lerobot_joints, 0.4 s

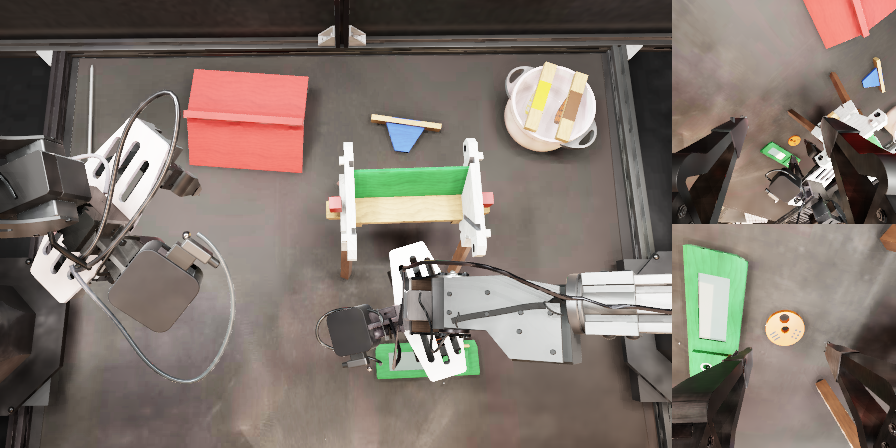R joints -3 14 22 -2 54 -18, 23 -99 44, 0 0 -100, 96 28 0, 56. L joints 15 -17 19 5 72 56, 110 160 242, 11 -28 -95, 75 -61 26, 57. Camera 4 -1 705, 20 1 -98, -1 -100 -1
{"right_j1.pos": -2.6, "right_j2.pos": 13.9, "right_j3.pos": 21.6, "right_j4.pos": -1.7, "right_j5.pos": 53.9, "right_j6.pos": -18.2, "right_grip.pos": 95, "left_j1.pos": 14.9, "left_j2.pos": -16.5, "left_j3.pos": 18.6, "left_j4.pos": 4.7, "left_j5.pos": 72.1, "left_j6.pos": 55.7, "left_grip.pos": 98}

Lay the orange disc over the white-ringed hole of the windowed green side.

{"right_j1.pos": -2.5, "right_j2.pos": 15.3, "right_j3.pos": 22.3, "right_j4.pos": -1.7, "right_j5.pos": 52.0, "right_j6.pos": -19.8, "right_grip.pos": 96, "left_j1.pos": 14.9, "left_j2.pos": -16.5, "left_j3.pos": 18.6, "left_j4.pos": 4.7, "left_j5.pos": 72.1, "left_j6.pos": 55.7, "left_grip.pos": 100}
